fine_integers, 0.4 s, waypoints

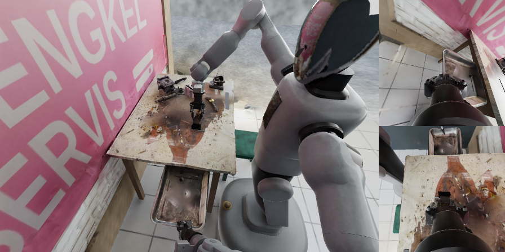R 410 -262 77, -1 23 -97, 100 1 0, 40. L 405 286 -69, 51 -48 -72, 3 -82 57, 12. Camera 304 545 803, 13 -71 -69, -98 -19 0
40981,-26180,7745,-20850,-21104,-2341,4016,40497,28557,-6870,24666,2490,6656,1163

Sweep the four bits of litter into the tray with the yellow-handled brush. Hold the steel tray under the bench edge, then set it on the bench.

40401,-30155,5979,-20921,-21076,-2297,0,40488,28567,-6884,24654,2489,6662,0
